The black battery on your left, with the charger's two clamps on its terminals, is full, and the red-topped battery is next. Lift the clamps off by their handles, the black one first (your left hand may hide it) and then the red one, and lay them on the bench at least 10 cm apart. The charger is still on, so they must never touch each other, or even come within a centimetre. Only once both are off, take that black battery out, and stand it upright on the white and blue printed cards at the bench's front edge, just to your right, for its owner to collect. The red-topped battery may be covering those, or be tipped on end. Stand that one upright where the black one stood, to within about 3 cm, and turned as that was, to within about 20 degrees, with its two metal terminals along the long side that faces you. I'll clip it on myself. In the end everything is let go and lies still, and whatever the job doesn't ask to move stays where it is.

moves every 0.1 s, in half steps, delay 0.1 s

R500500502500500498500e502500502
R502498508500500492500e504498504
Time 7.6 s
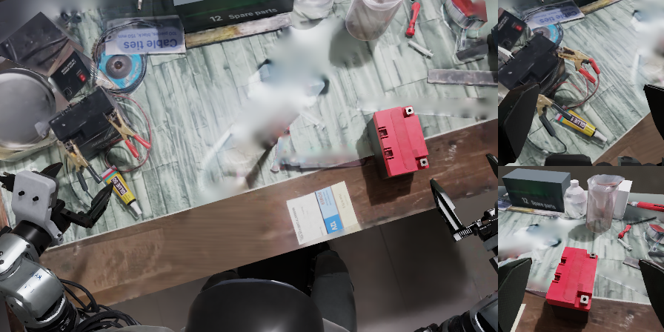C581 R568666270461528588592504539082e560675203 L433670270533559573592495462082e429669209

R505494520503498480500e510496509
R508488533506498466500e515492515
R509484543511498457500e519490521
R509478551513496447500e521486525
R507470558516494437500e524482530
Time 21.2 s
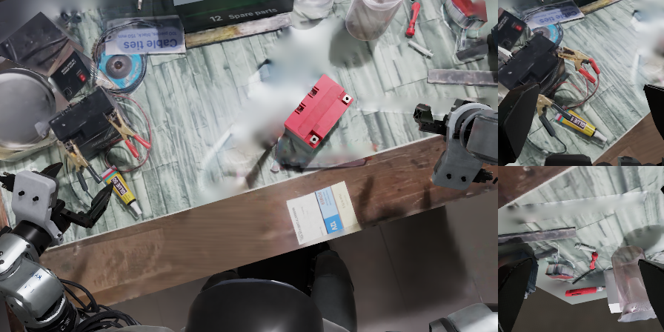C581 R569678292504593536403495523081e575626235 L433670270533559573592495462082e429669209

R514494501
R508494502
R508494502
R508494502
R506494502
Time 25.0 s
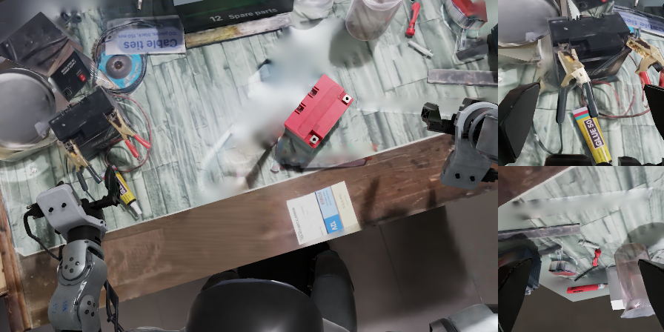C581 R572677292504593537403496522081e575626234 L424689272480549585596491528082e439673190

L493512484497480488500e507498490
L495510486499486490500e506500492
L499506490498490494500e504500494
L500504494500494496500e504500494
hold
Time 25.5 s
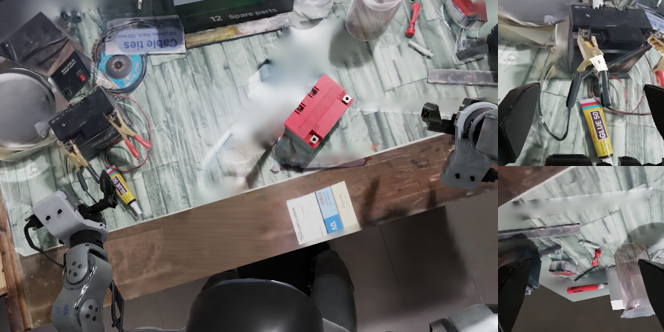C581 R572677292504593537403496522081e575626234 L422691269471552580590485542082e441673188

hold
hold
hold
hold
hold
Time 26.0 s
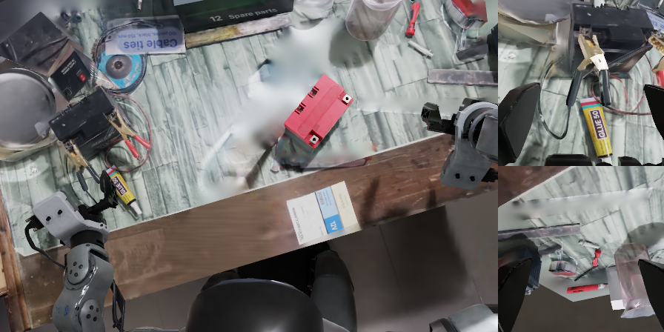C581 R572677292504593537403496522081e575626234 L422691269471552580589485543082e441673188

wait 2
L500510504498502500485
L500520508498502500485
L495530516498502500483
L493534518500500502491
L493534520500500502494
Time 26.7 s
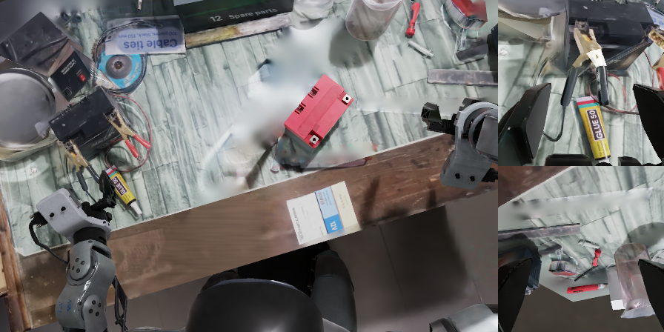C581 R572677292504593537403496522081e575626234 L423695271473553580589483541062e441674189

L493532518
L493524516
L493518514
L494510508498502502460
L496504506500502502460
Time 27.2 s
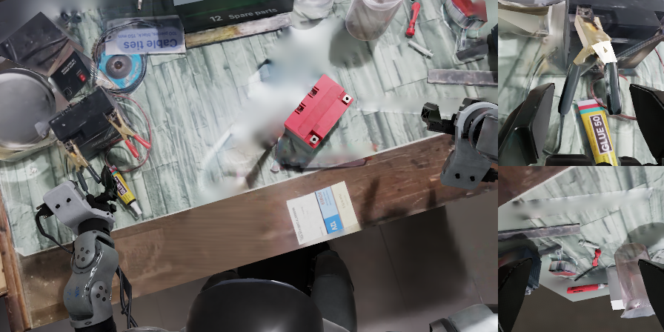C581 R572677292504593537403496522081e575626234 L422700273473553580589483542059e442675192

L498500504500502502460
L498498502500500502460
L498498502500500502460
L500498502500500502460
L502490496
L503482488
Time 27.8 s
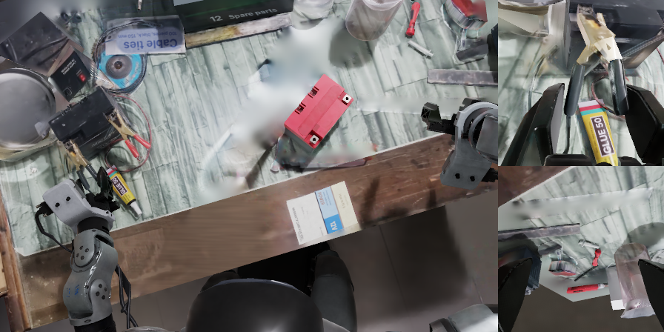C581 R572677292504593537403496522081e575626234 L421701274473553580590484541043e442675192

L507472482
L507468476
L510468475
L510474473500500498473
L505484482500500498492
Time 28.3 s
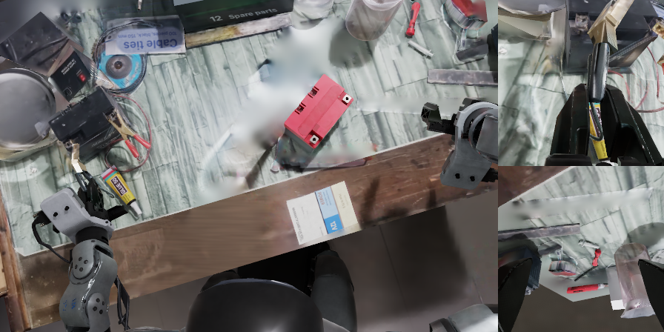C581 R572677292504593537403496522081e575626234 L423695269472553580590485541005e442673188

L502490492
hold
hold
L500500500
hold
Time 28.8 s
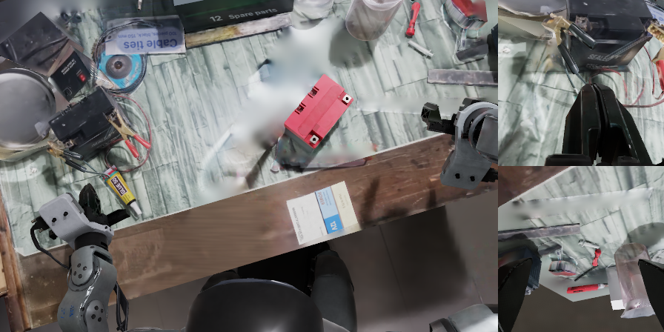C581 R572677292504593537403496522081e575626234 L423694268473553580590485541000e442673187

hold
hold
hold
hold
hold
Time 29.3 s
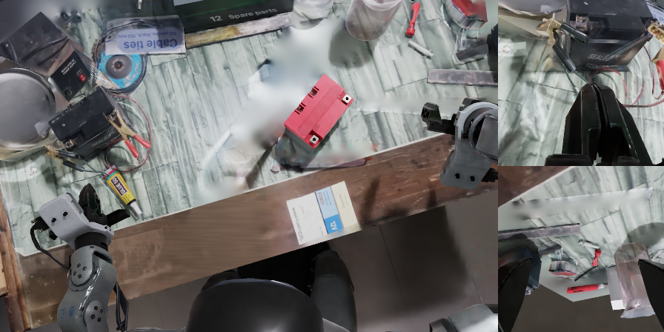C581 R572677292504593537403496522081e575626234 L423694268473553580590484541000e442673187

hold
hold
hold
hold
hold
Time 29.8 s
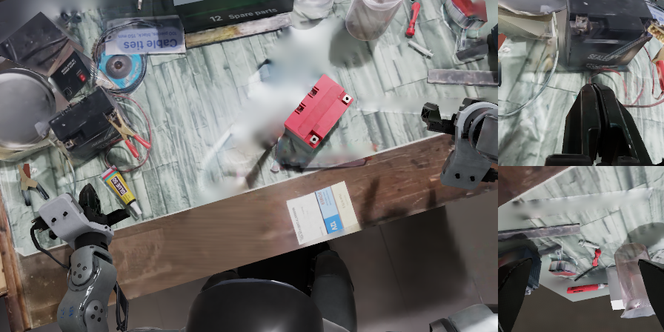C581 R572677292504593537403496522081e575626234 L423694268473553580590484541000e441672187

hold
L480506497492504502534
L460512494484506499534
L436520490476508499540
L425524487470506496537
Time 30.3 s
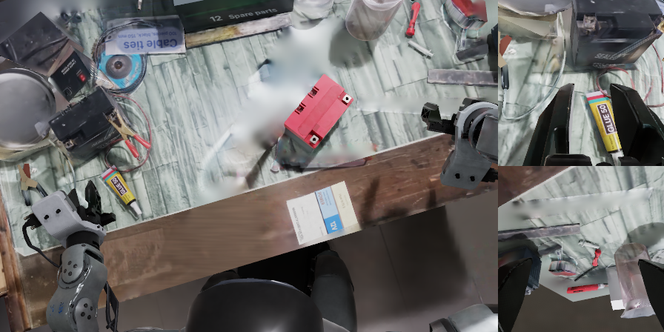C581 R572677292504593537403496522081e575626234 L421694268474556579591487539027e439671188

L440518490478504497526
L439518488478504497511
L433522486474504496500
L429518488474504498500
L435518488476502499500
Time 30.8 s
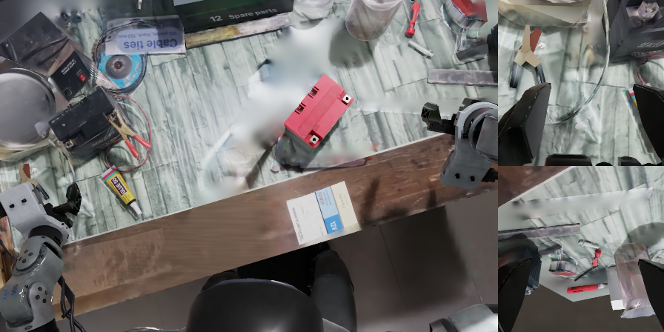C581 R572677292504593537403496522081e575626234 L408699266480570568593492535064e429663193

L441518488480502501500
L447516489480504501500
L455514489484502501500
L468508492490500501500
L474508492492500502500
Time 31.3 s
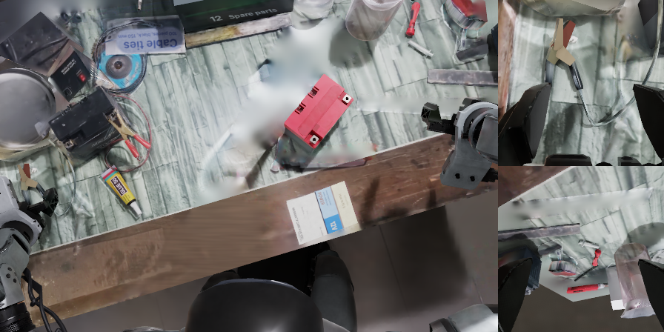C581 R572677292504593537403496522081e575626234 L396703264484581557594496533064e423656200

L474504496492502502500
L472500498492502504500
L476500497494500504500
L478502497494500504500
L478500499
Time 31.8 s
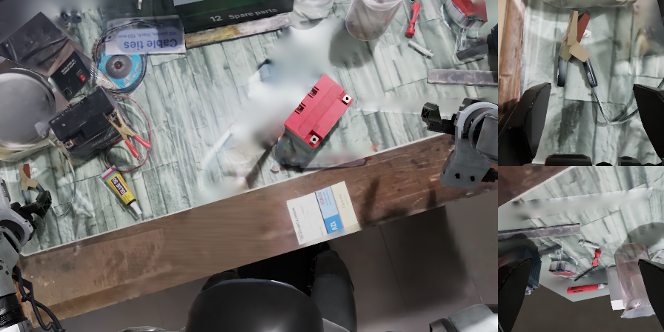C581 R572677292504593537403496522081e575626234 L393704263485584552594497533065e421654203

L478498499496502504500
L480498499
L484496501
L488496499
L490494501
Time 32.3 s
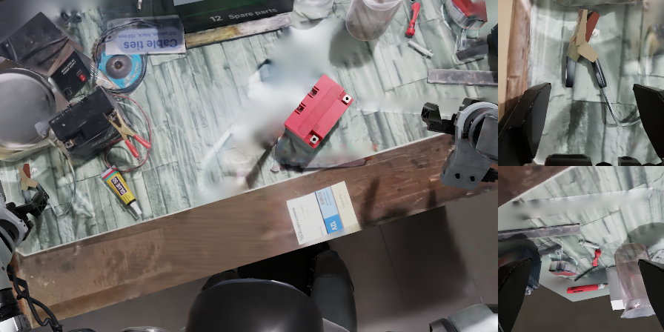C581 R572677292504593537403496522081e575626234 L391705263485585550595497532065e421653205

L492494502
L492494502
L492494502
L492494502
L494496502
L498498502
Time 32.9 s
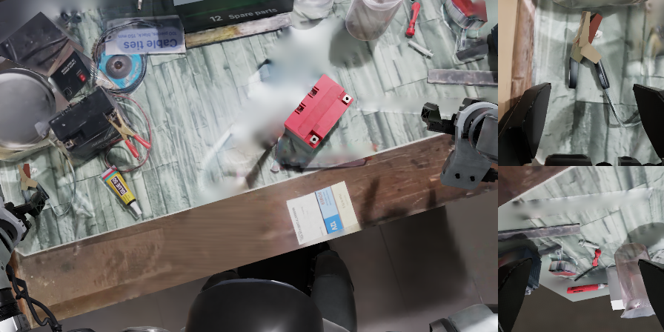C581 R572677292504593537403496522081e575626234 L390705263484585550595499532065e421653205

hold
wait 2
L498510504498496500500
L498520506498492500500
L496534504496486500500
L496544500496486498500
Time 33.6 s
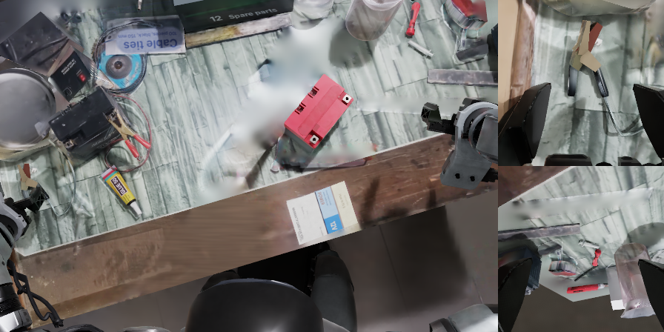C581 R572677292504593537403496522081e575626234 L389706265483584551594499534065e421654207

L494546502496488500495
L494546502496490500495
L496542500496492500495
L496536500496496500500
L496528498
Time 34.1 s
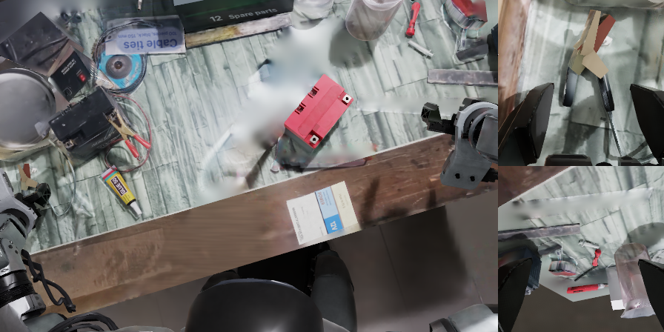C581 R572677292504593537403496522081e575626234 L388714267479585549591498542059e423659211

L498524498
L502518496498500500494
L502512498498500500494
L504506498498500500487
L502504498498500500487
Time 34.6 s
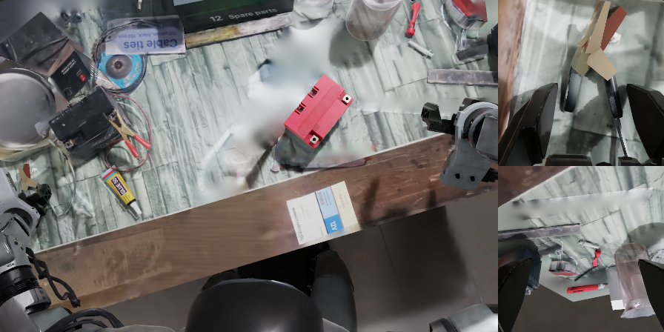C581 R572677292504593537403496522081e575626234 L388717267479585548591499543052e423660213

L504504498498502500487
L504504498498502500487
L504504498498502500487
L502504498498500500494
L502504498498500500494
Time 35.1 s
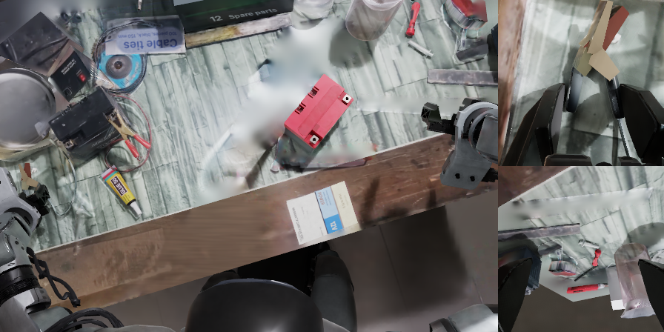C581 R572677292504593537403496522081e575626234 L388717267478585548591499542043e423660213

L502496496500500498494
L504488494500500498504
L504480492
L504474496
L502468504
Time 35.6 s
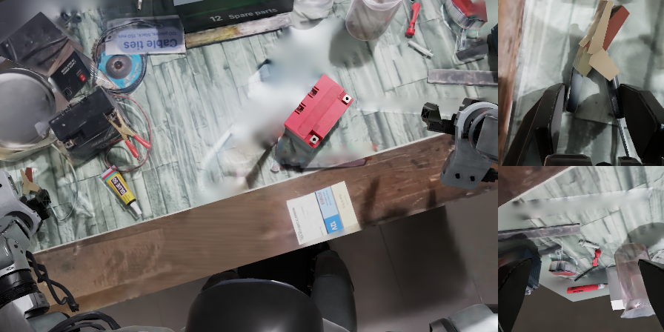C581 R572677292504593537403496522081e575626234 L388716264479586546591500542043e423659211

L500466506
L498474508
L498482508
L497488510
L497488510
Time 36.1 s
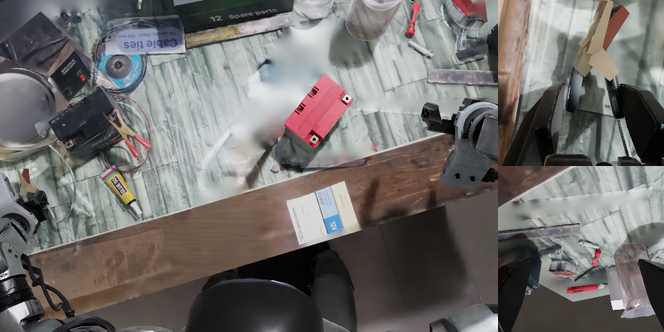C581 R572677292504593537403496522081e575626234 L389713264479586546591500542043e422658209

L496490508
L496490508
L498492506
L498494504
L498496502
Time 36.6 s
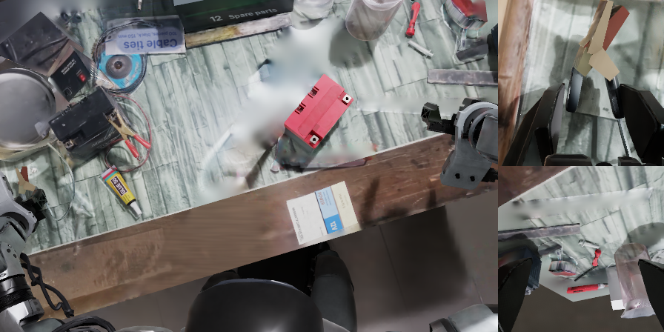C581 R572677292504593537403496522081e575626234 L389712265479586547591499542043e422658209

hold
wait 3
L507502490500490500500
L513502479500480500500
L522504473500474498500
L522504473500476498500
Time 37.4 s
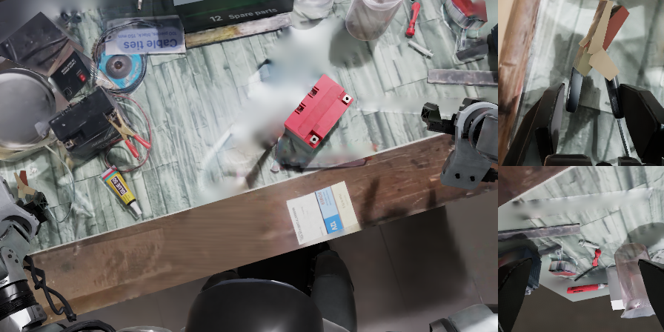C581 R572677292504593537403496522081e575626234 L389713262475585545587500549043e423660207

L517502481502480500500
L515506485500486500500
L511510489500490500500
L509512488500494500500
L509514488500494498500
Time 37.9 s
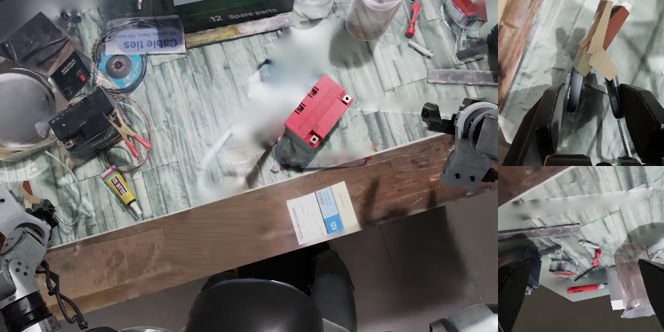C581 R572677292504593537403496522081e575626234 L392714258469585542580500560043e426664202

L506508494
L506510496
L506512496
L506516494
L506516494
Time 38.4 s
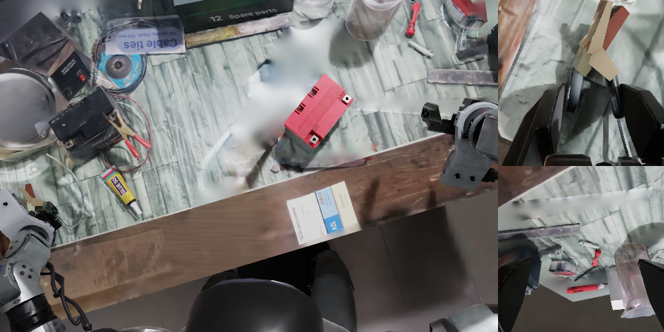C581 R572677292504593537403496522081e575626234 L393715258468585542579499562043e427665201

L504512494
L504510494
L504508494
L504508494
L504506496
